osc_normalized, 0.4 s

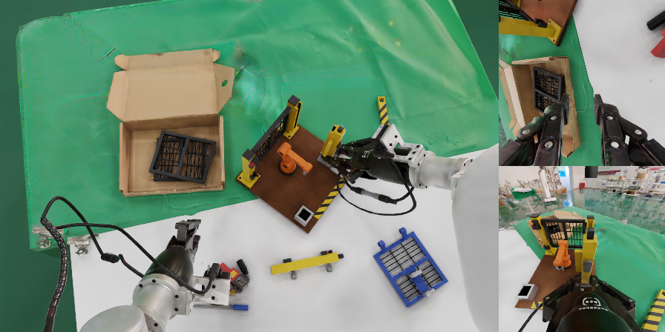R 469 -57 56, 48 51 -72, 71 -70 -2, 20. L 322 272 127, 55 -18 -82, -80 19 -57, 29. Camera 148 184 988, 33 -5 -94, -15 -99 0

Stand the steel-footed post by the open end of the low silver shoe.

[0.041, -0.016, -0.014, -0.019, -0.020, -0.021, 1.00, -0.021, 0.048, -0.014, 0.035, -0.005, 0.000, 0.50]
